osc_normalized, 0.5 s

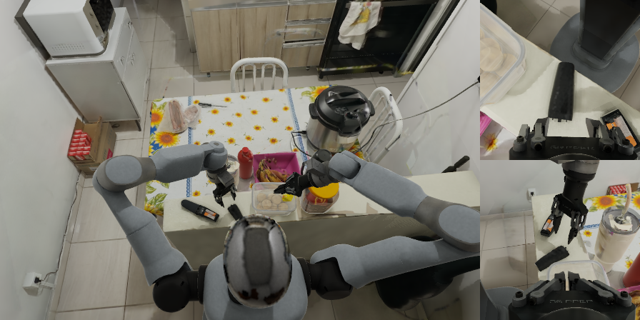R 334 -120 201, 10 69 -72, 99 -15 -1, 5. L 361 66 60, -22 -14 -96, -55 84 0, 53. Camera -128 30 1229, 51 -2 -86, -7 -100 -2

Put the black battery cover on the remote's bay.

[0.008, -0.047, 0.015, 0.064, -0.022, 0.077, 0.92, -0.007, -0.049, 0.001, -0.012, 0.009, -0.102, -0.07]
